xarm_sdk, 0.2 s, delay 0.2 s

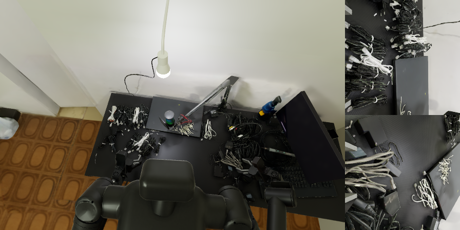R 253 -412 89, 41 58 -70, 82 -58 0, 62. L 260 220 120, 81 -14 -57, -16 -99 2, 107. Camera 4 -14 1261, 41 2 -91, 9 -100 2
right.set_servo_cartesian([253.2, -411.9, 89.4, -179.7, -45.3, 54.7])
right.set_gripper_position(493)
left.set_servo_cartesian([259.8, 219.7, 119.5, 177.9, -55.0, -7.3])
left.set_gripper_position(850)

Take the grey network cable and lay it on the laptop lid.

right.set_servo_cartesian([257.2, -409.0, 67.2, -180.4, -45.1, 55.9])
right.set_gripper_position(499)
